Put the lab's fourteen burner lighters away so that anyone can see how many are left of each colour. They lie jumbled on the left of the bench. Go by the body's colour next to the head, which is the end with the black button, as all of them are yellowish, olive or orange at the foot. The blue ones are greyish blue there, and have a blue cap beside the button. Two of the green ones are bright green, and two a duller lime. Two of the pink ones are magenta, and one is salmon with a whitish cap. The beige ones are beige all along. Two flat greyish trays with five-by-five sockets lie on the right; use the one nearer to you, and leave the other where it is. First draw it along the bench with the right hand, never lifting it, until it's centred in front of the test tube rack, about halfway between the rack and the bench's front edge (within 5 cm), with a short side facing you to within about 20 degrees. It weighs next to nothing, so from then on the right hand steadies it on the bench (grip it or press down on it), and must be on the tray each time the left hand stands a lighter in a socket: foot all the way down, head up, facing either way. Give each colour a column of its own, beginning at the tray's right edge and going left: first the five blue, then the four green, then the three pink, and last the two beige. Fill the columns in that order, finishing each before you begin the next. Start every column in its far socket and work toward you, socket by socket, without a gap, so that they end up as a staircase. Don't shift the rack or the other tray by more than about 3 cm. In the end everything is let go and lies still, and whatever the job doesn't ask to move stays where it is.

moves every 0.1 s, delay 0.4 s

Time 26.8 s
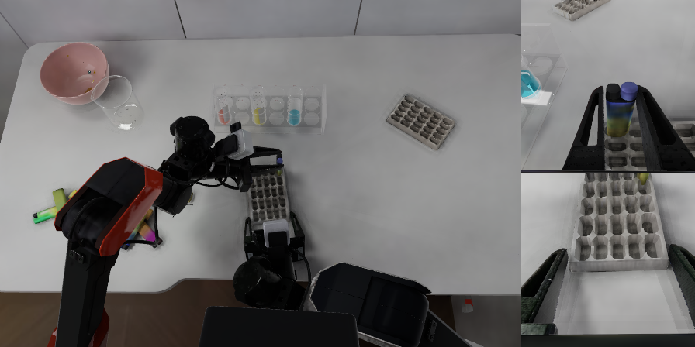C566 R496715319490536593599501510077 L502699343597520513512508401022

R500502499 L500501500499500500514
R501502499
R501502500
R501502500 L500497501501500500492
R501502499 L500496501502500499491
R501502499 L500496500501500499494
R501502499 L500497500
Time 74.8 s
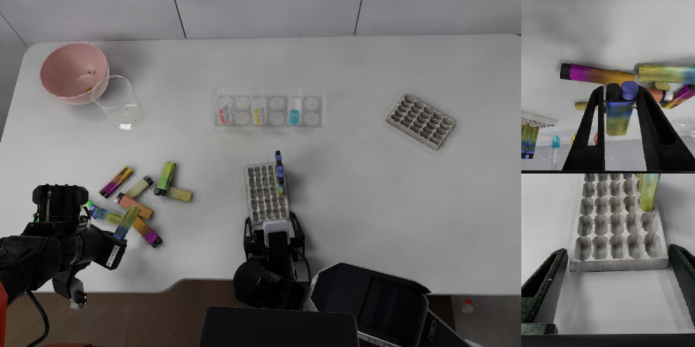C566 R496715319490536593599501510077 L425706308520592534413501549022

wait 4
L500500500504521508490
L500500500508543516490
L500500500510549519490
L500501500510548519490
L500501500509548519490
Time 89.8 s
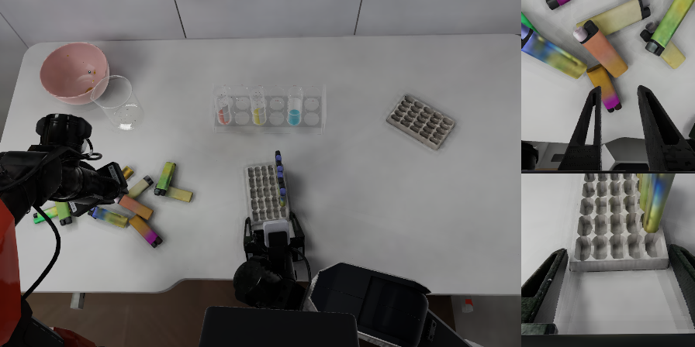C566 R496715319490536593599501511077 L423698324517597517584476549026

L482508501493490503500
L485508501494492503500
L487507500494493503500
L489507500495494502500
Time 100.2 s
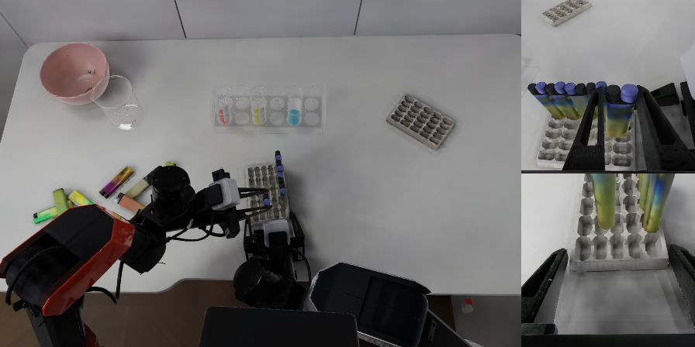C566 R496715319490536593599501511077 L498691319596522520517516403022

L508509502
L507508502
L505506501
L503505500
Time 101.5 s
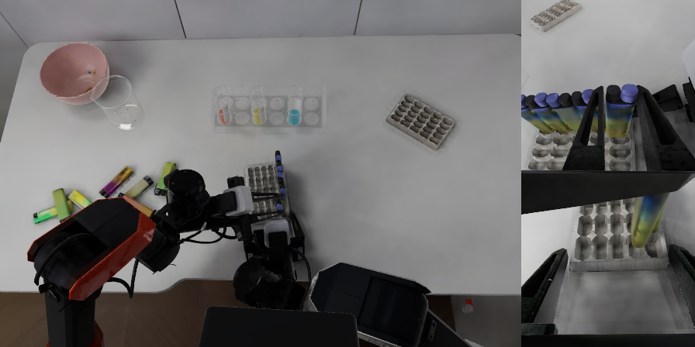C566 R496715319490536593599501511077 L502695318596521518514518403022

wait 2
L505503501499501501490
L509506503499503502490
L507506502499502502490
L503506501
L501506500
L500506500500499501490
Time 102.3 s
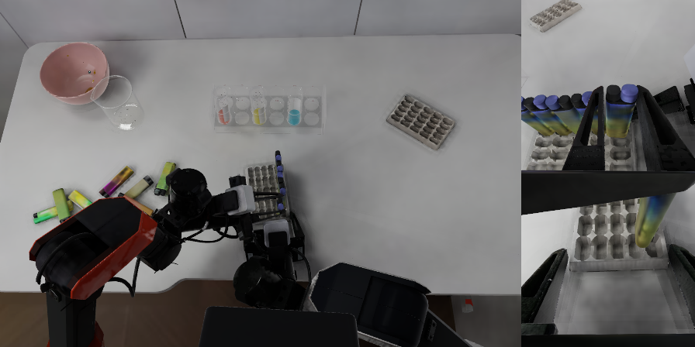C566 R496715319490536593599501511077 L504695319596522517513517402022

L500506500500498501490
L500505501500497500490
L501506501
L501506500
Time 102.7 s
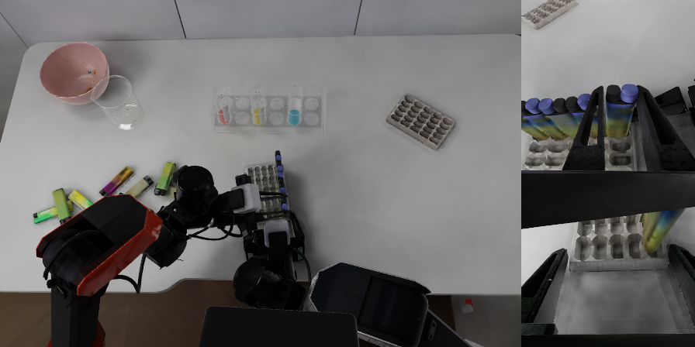C566 R496715319490536593599501511077 L505697319596523516512517402022

L501506499500499501490
L499506499498498500490
L498506498496498499490
L497507501493499498490
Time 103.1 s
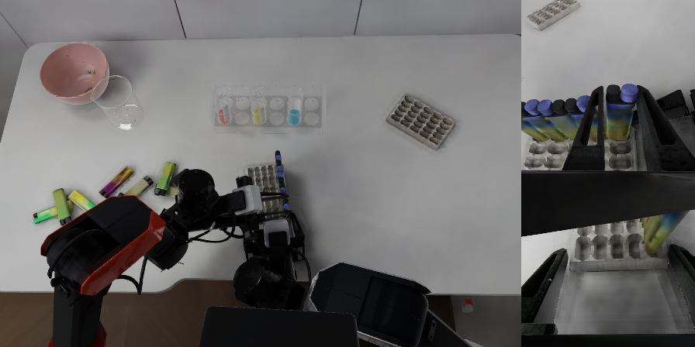C566 R496715319490536593599501511077 L505697319596522518514518403022

L497508504491500498490
L497507504494500499490
L497508503495500500490
L497507503495500501490
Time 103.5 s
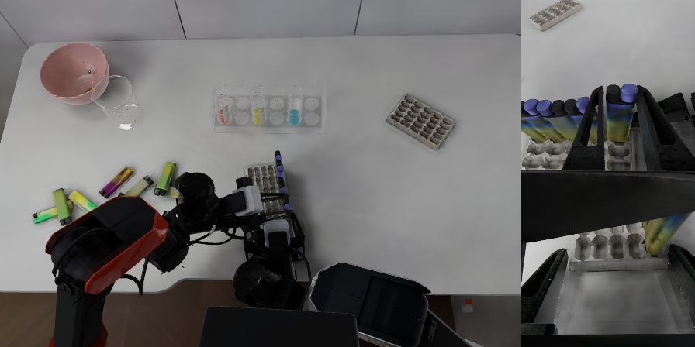C566 R496715319490536593599501511077 L506697319596519519517514402022

L498505502496501501490
L498504501
L498504500
L498504500
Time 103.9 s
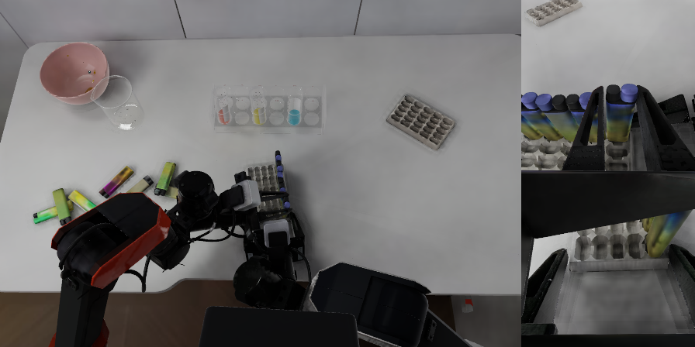C566 R496715319490536593599501511077 L505698320597519518517508402022

L498503500
L498502500
L498502500
L498502500
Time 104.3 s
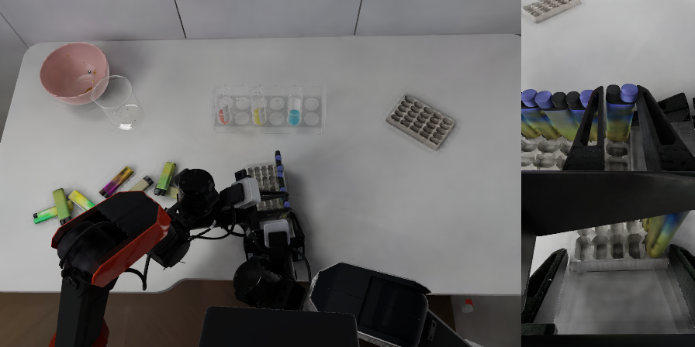C566 R496715319490536593599501511077 L505699321597519517516506401022

L499502500
hold
R501502500
hold
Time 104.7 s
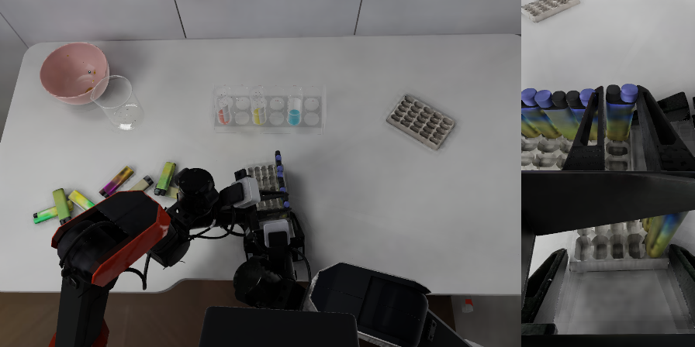C566 R496715319490536593599501511077 L505699321597520517516505401022

hold
L500500500500499500514
hold
hold
L501497500501500499492
L501497500501500499490
L501498500501500500494
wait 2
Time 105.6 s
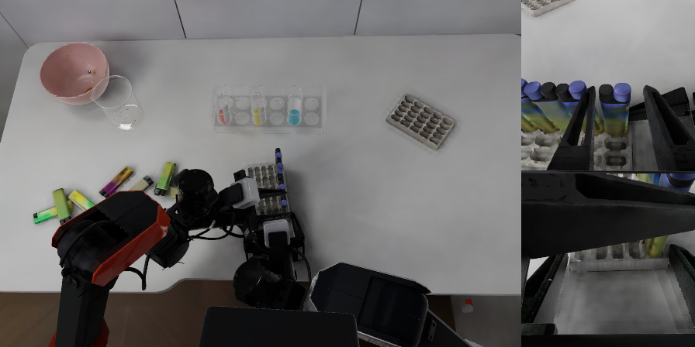C566 R496715319490536593599501511077 L505700321596521517516505401029

hold
L497497500
L494496499
L488492498
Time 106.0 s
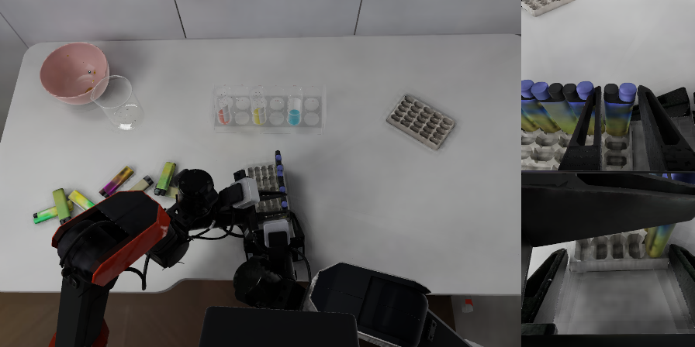C566 R496715319490536593599501511077 L505700321596521517517505402026

L482489497
L475489498506500506505
L471491499511500512505
L468488499512499514500
L467487499513499514500
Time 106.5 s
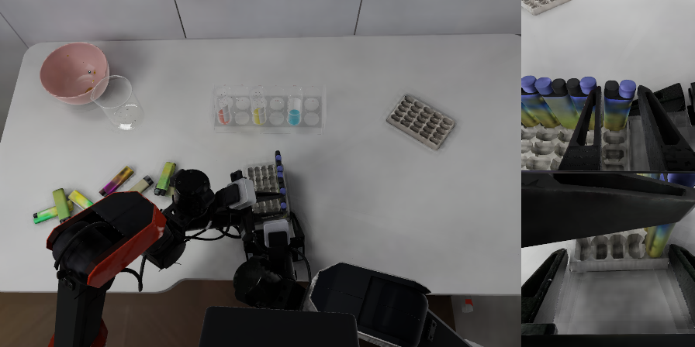C566 R496715319490536593599501511077 L501699320596521517516504401026

L465488499513499514500
L463490499512499515500
L461491500511499515500
L460491500511500515500
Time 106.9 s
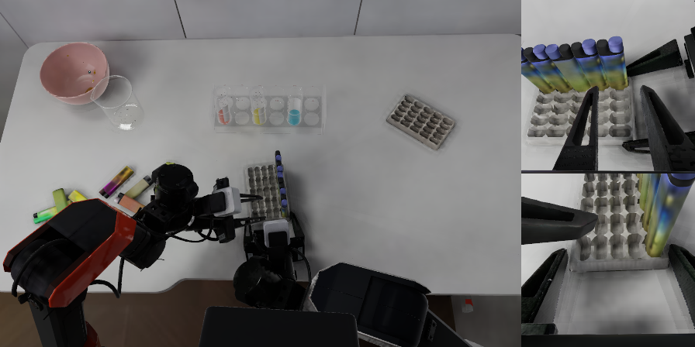C566 R496715319490536593599501511077 L490700318590539519511521403030

L475491502507499508500
L474492502506499508500
L467498500507501514500
L473498501505500510500
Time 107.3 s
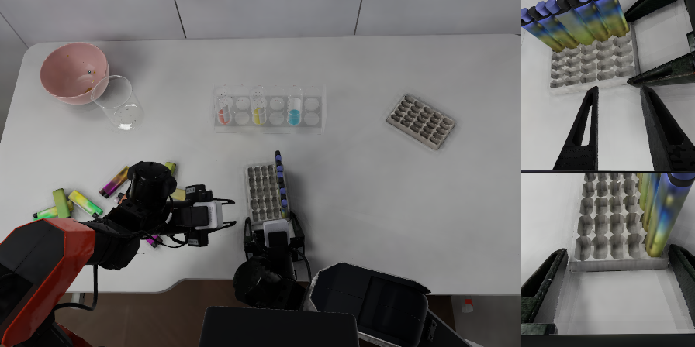C566 R496715319490536593599501511077 L476701317579556524502537407030

L473495502506500509500
L466499501506502513500
L471498501504500511500
L470497503504500510500
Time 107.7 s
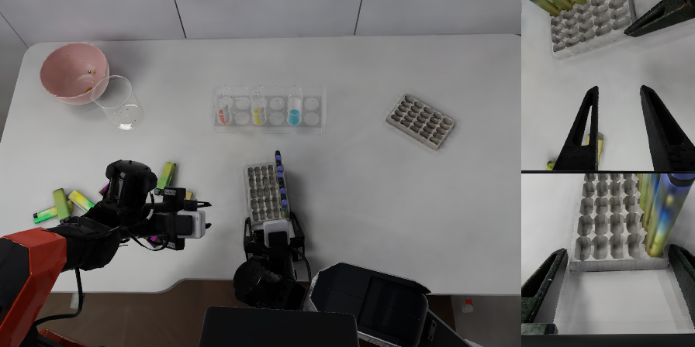C566 R496715319490536593599501511077 L466701316571565527495543410030

L465499502505503513500
L469499502503501511500
L469498503503501510500
L464499503503504513500
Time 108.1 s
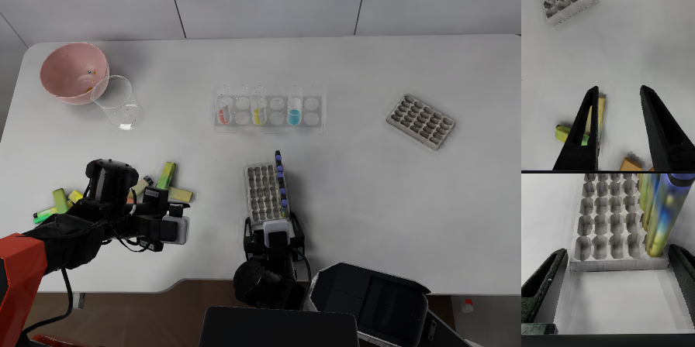C566 R496715319490536593599501511077 L455702316561574528483547414030

L468500503502502511500
L467500504502502511500
L463501502501504513500
L468500502501502511500
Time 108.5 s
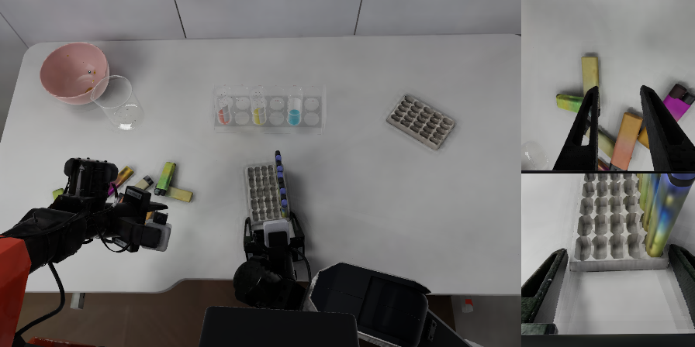C566 R496715319490536593599501511077 L442703316549583528468547418030

L467500503500503511500
L464502502500506513500
L470502503499503510500
L469502503498503510500
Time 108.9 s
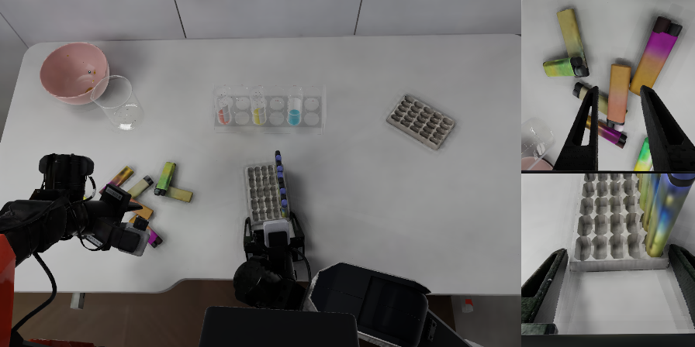C566 R496715319490536593599501511077 L430702317537589529456544421030

L464502503499507513500
L471502503499504510500
L472503502498504510500
L469503502497507513500
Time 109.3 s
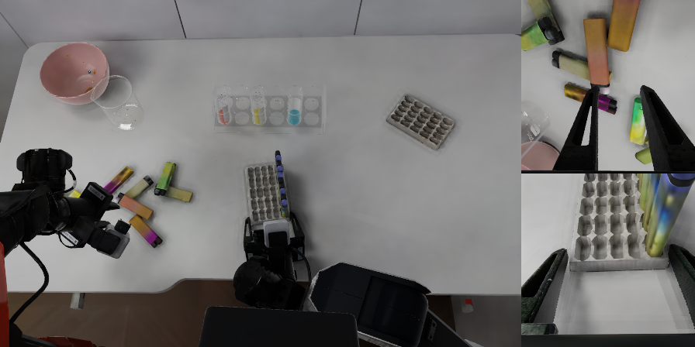C566 R496715319490536593599501511077 L419703318524594526442535427030

L477503502498504509500
L480504502498505508500
L480504501497507510500
L481504501497506509500
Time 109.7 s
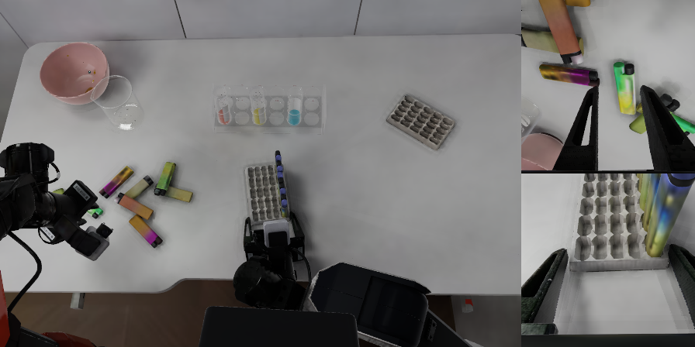C566 R496715319490536593599501511077 L407703319509597523429523434030

L490503501498503504500
L491503501498503505500
L490504501498506507500
L491504501498506507500
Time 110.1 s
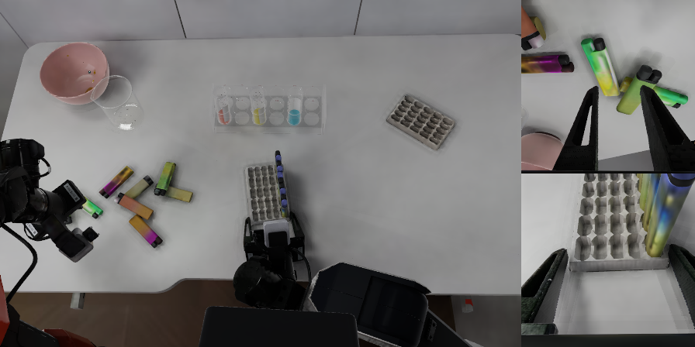C566 R496715319490536593599501511077 L400704319499598521421512440030

L493504501498505506500
L496506501498503503500
L499508500
L500510499
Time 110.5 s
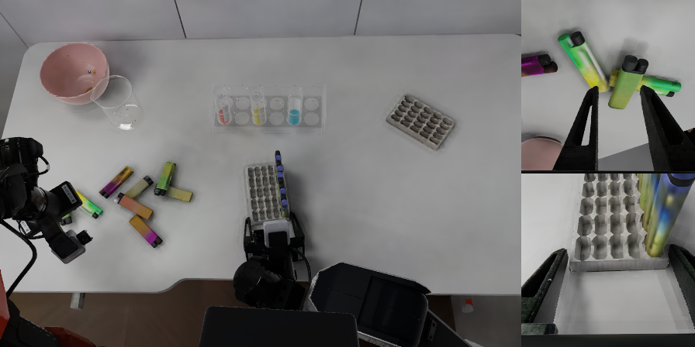C566 R496715319490536593599501511077 L396705320492598519417504445030

L501507499
L501504499
hold
hold
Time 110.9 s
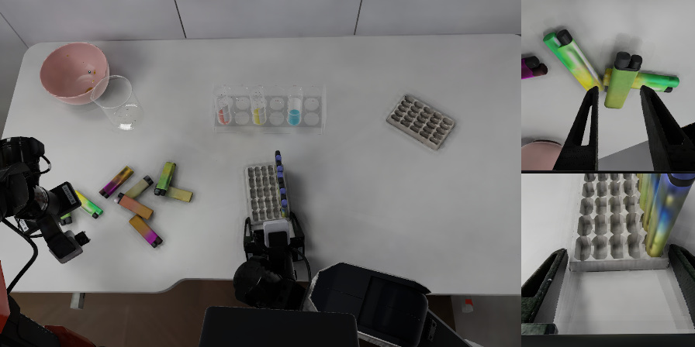C566 R496715319490536593599501511077 L395707320489598518415501447030

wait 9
L497505499
L494510498499501500500
L495512497
L497511498
L498509499
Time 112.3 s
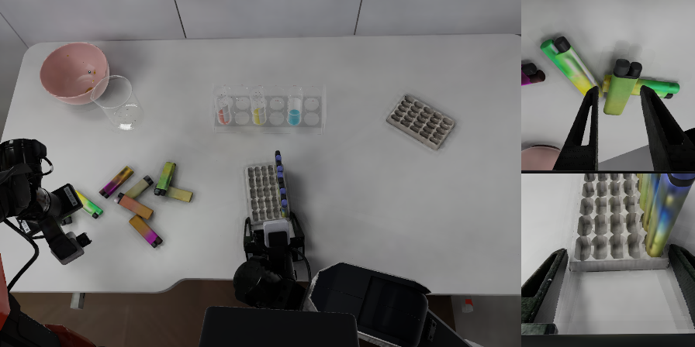C566 R496715319490536593599501511077 L395709320489598518415501447030

L499509500
L499507499
L499505499
L499502500500500500470
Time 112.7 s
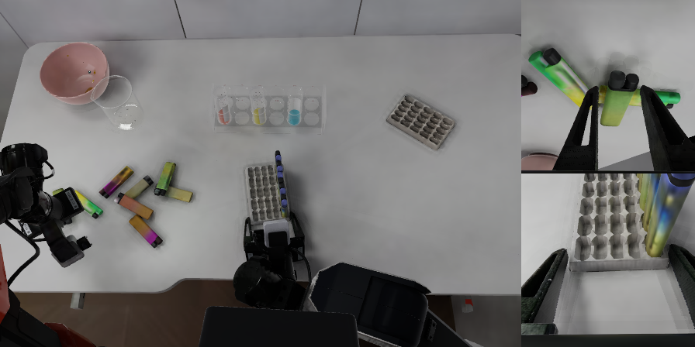C566 R496715319490536593599501511077 L394713320489598517414500448030

L499500500500500500470
L500500499500500499478
L500500499500500499478
L499500499500499500478
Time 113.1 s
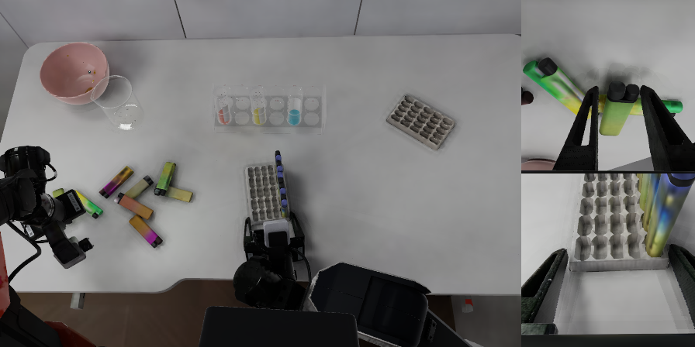C566 R496715319490536593599501511077 L394714320489598517414500448023

L499497499
L500495499
L500488500
L500482500
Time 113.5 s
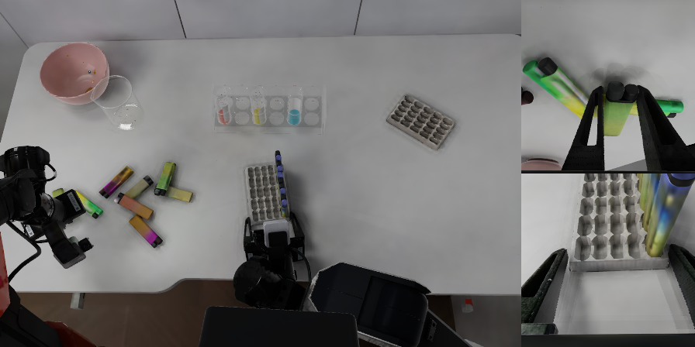C566 R496715319490536593599501511077 L394714320490598517414500448023

L499472503
L499466503
L499475504
L499487503
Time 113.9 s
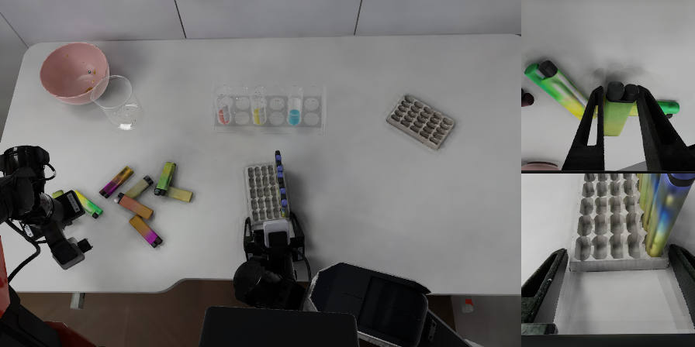C566 R496715319490536593599501511077 L394712319490598514414499448023

L499495501
L499497501
L499497502
L499498501
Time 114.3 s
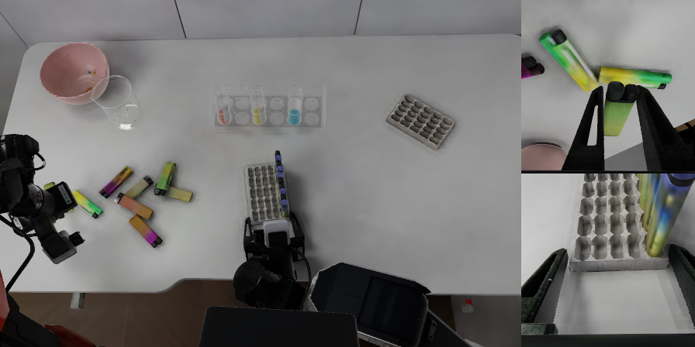C566 R496715319490536593599501510077 L394705319490598515414499448023

hold
hold
hold
hold
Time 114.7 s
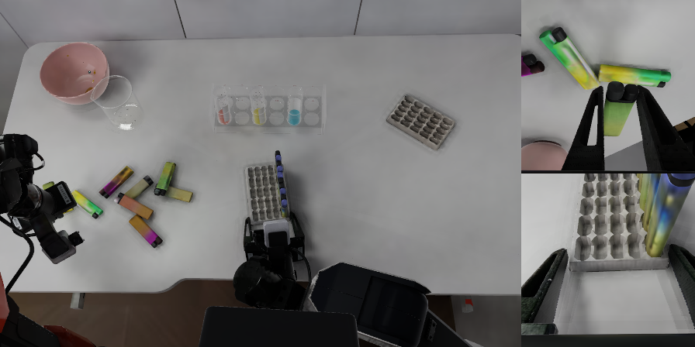C566 R496715319490536593599501510077 L394704319490598516415500448023

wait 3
L508500500502495494490
L516500500504489489490
L524499500505487487490
L530498500505488486490
L537497501504490485490
L540497501504491485490
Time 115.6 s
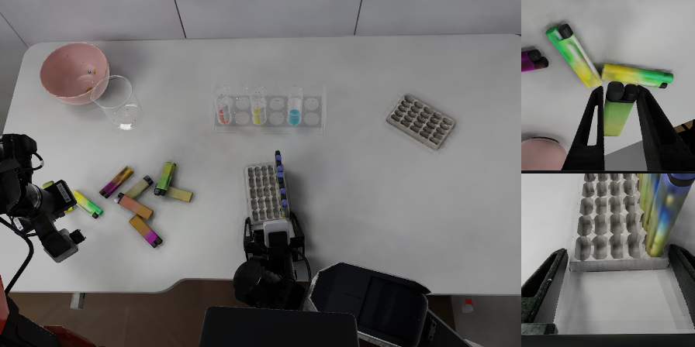C566 R496715319490536593599501510077 L396704320496598518420507441023

L528498501503496491490
L529498500502497492490
L536497502502494488490
L532497501502497490490
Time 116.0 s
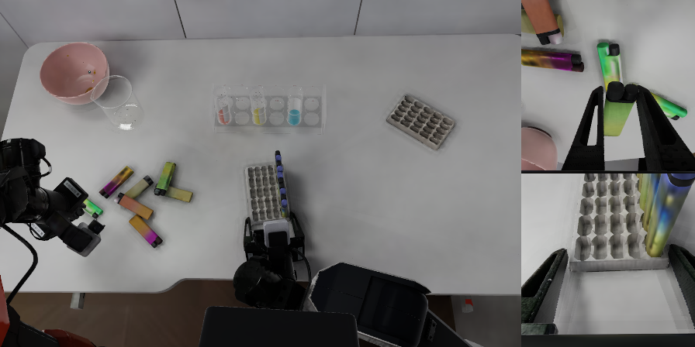C566 R496715319490536593599501510077 L408703320511596524437526427023

L533497501502498490490
L538496501501495486490
L534497501501498489490
L534497501501499489490
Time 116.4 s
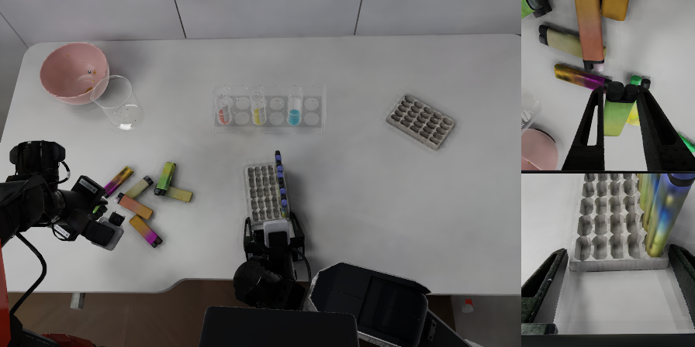C566 R496715319490536593599501510077 L420702321523593528449536422023

L539496502500497486490
L534497501500498488490
L535496502500499488490
L538496503499498486490
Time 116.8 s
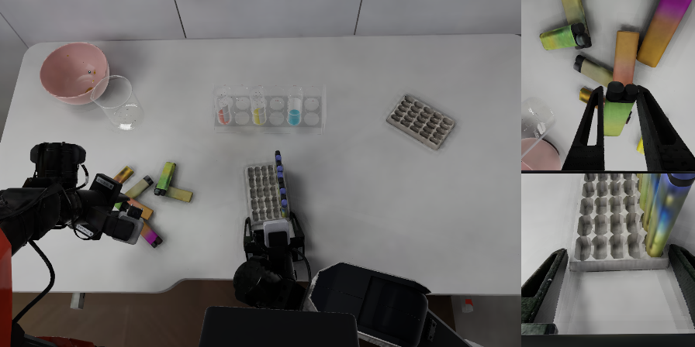C566 R496715319490536593599501510077 L430701322534589531461544419023

L533497502500500488490
L534498502498500488490
L538497503497499485490
L532499503498501488490
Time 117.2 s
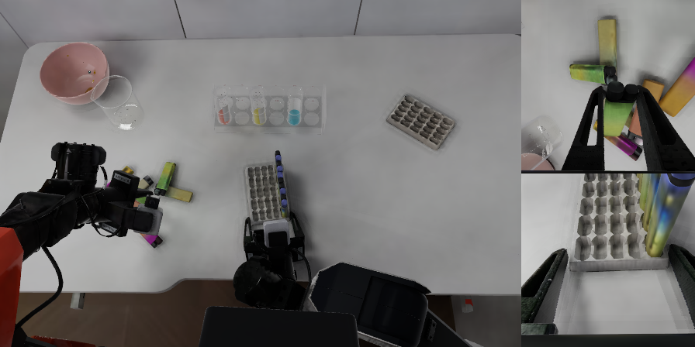C566 R496715319490536593599501510077 L443698324548581535476550417023

L531501503496501488490
L536500505494499485490
L529502504496500489490
L529503504495502489490
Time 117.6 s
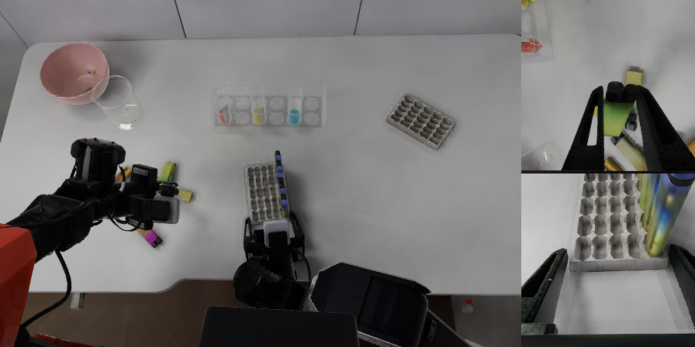C566 R496715319490536593599501510077 L455696326560571536488553416023

L534501507493500485490
L526503505495501490490
L526505505494502490490
L532502508491501485490
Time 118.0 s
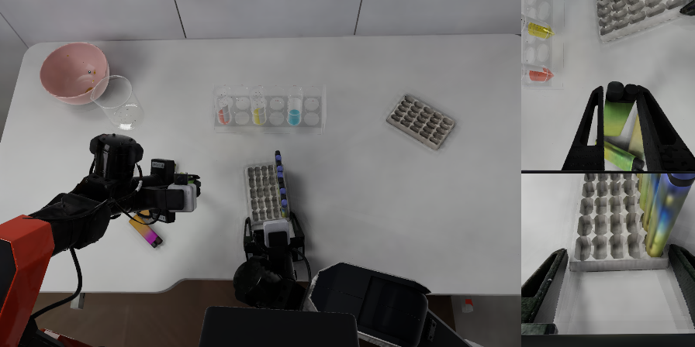C566 R496715319490536593599501510077 L466694328572561534500549413023

L536502511490502484490
L535505511488504485490
L532507512487504485490
L528510511488504487490
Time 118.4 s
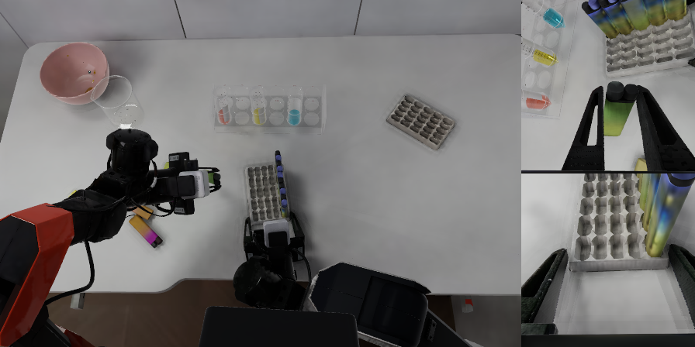C566 R496715319490536593599501510077 L476691332582548531511540409023

L519512507491503492490
L516513505491504494490
L515510504491504493490
L514509504492504493490
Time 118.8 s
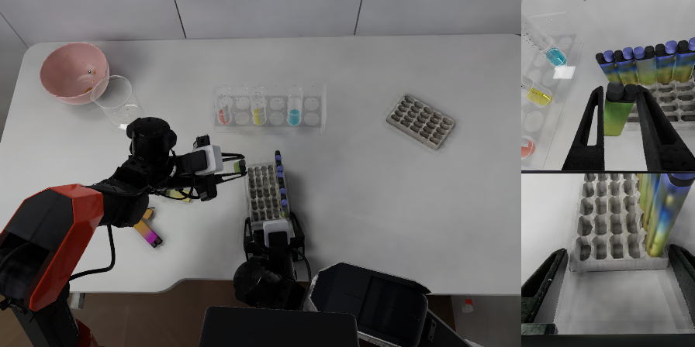C566 R496715319490536593599501510077 L487689337592533522515523404023

L511510502493503495490
L509511502496502498490
L509511501
L509509500
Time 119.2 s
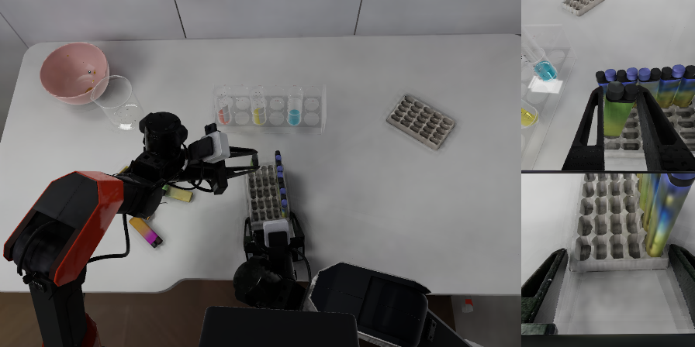C566 R496715319490536593599501510077 L492691339596525516513511402023

L509509500
L509508500
L507507499
L505505498
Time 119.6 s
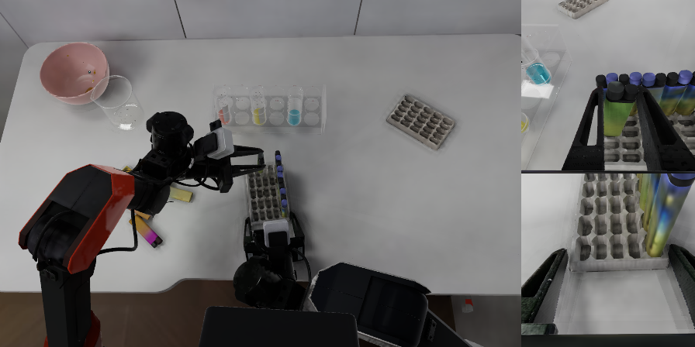C566 R496715319490536593599501510077 L494693340596524514512508401023

L503503498
L503502499
L503502498
L502502499
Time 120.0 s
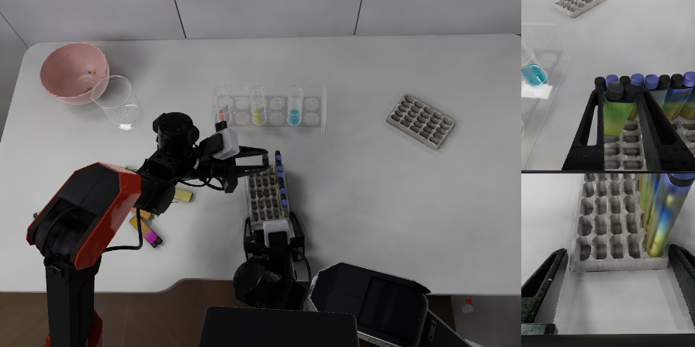C566 R496715319490536593599501510077 L496695340596524514512508401023

hold
hold
hold
hold
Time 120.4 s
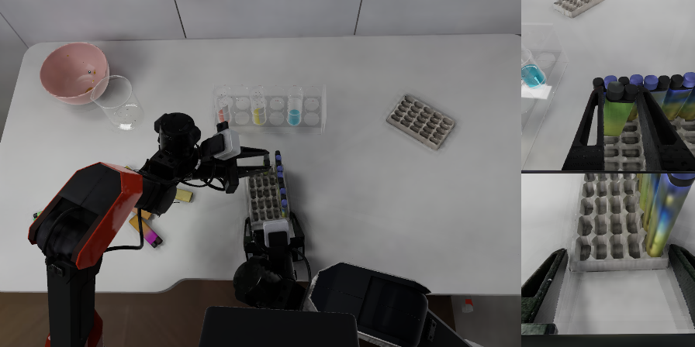C566 R496715319490536593599501510077 L497695340596524513512508401023

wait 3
L505504502500501502490
L509507504500502505490
L507506503500501504490
L504505501
L501505501
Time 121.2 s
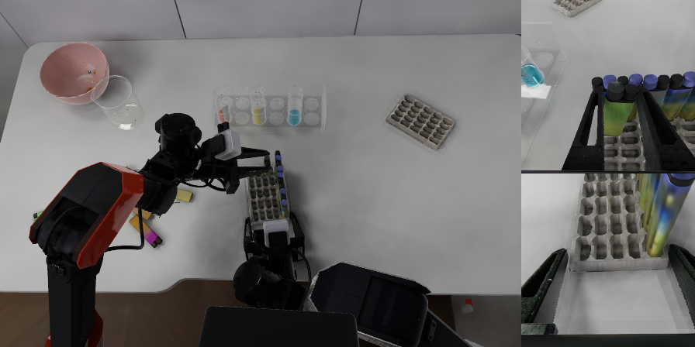C566 R496715319490536593599501510077 L497695340596525513511508401023

L500506500
L499506500
L500505500
L501505500
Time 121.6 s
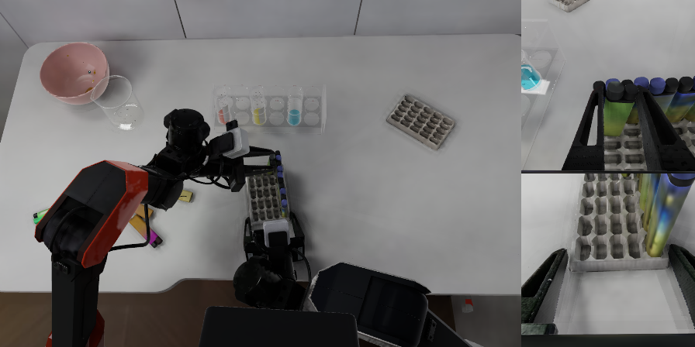C566 R496715319490536593599501510077 L499697341595528512510508401023

L501505498
L501504498499500499490
L500503497498500498490
L499504497497500498490
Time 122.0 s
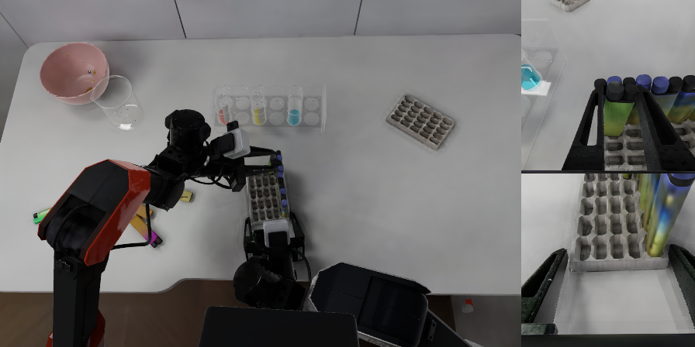C566 R496715319490536593599501510077 L499698342595527512510509401023

L498505500494500497490
L497505504492500496490
L497505503493501498490
L497506503495501499490
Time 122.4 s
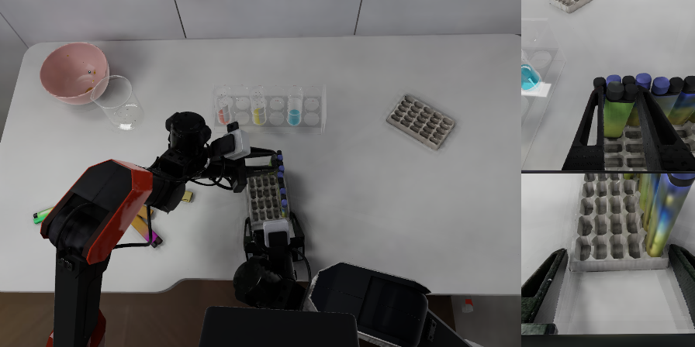C566 R496715319490536593599501510077 L500698341596525512510507401023

L497504503495500498490
L497503502497500498490
L498504501
L499503500
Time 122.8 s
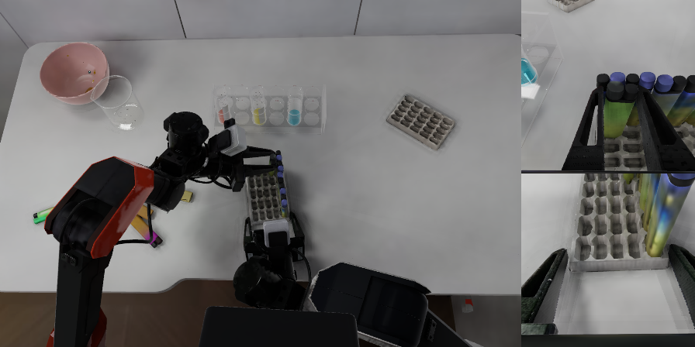C566 R496715319490536593599501510077 L499699342597523510510499401023

L499502500
L498501500
hold
hold
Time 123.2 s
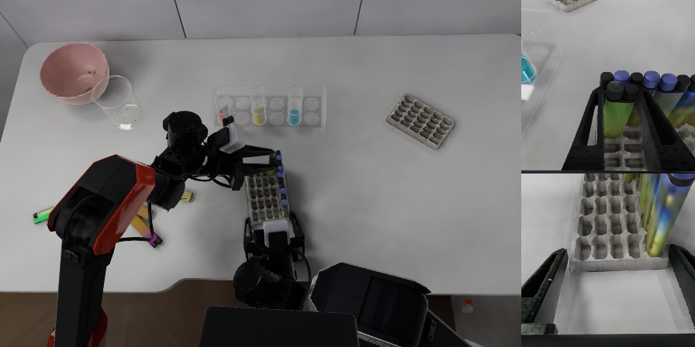C566 R496715319490536593599501510077 L499700343597521509510497401023

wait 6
L500500500500500500514
hold
hold
L500500501500499500491
L500500501500499500490
L500500500500500500494
hold
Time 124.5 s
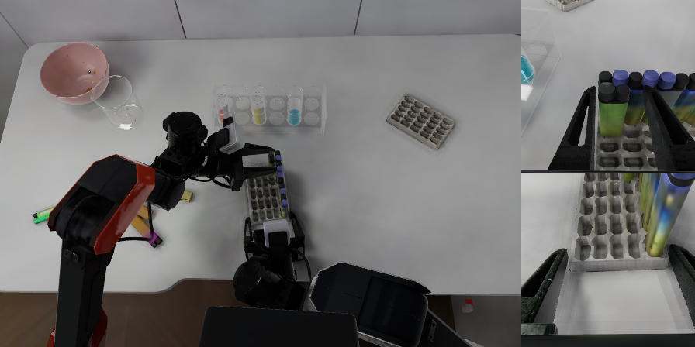C566 R496715319490536593599501510077 L499700342597521509509497401035

hold
hold
L497498500
L495497500
